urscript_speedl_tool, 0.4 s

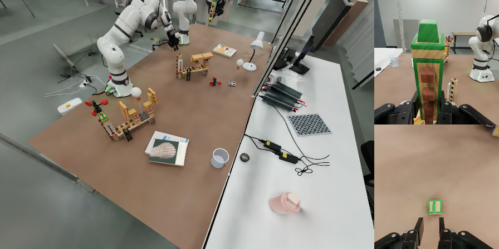R -69 771 1541, 38 87 -31, -66 2 -75, 28. L 232 436 1462, -43 26 -86, -89 -1 45, 32. Camera 860, 5 80 60, 100 -6 0

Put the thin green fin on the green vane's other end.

speedl(in_tool([0.001, 0.001, 0.001, 0.00, 0.00, 0.01]), a=5) # right
rq_move(174) # right
speedl(in_tool([-0.001, 0.001, -0.003, 0.00, 0.00, 0.00]), a=5) # left
rq_move(254) # left
